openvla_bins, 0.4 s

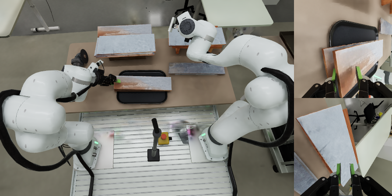R 276 -421 1086, 28 -30 91, 25 -90 -37, 24. L -205 -105 1163, 73 11 67, 67 -32 -67, 44. Camera 1069, -2 -42 -91

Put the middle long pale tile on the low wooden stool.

127 130 128 131 129 128 69 105 121 114 128 118 133 128
